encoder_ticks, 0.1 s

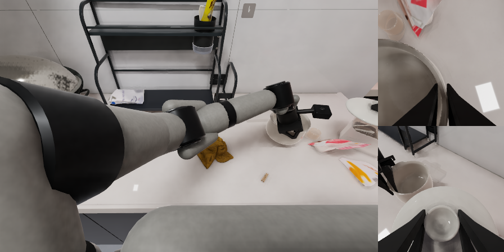R joints -13 107 -32 -84 83 -22 -66, 460 -509 228, 65 60 -48, 68 -74 0, 38. L joints -42 -22 -59 -62 -12 40 -57, 456 -312 92, -9 -53 -84, -96 26 -6, 11. Torso joints 636. Base. Camera 62 58 550, 69 0 -72, 0 -100 0
1902,3267,1690,1089,2996,1794,1302,38,1574,1794,1372,1339,1910,2502,1401,11,636,0,0,2048

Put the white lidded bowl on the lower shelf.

1902,3267,1690,1089,2996,1794,1302,0,1574,1792,1375,1341,1910,2501,1401,0,636,0,0,2048
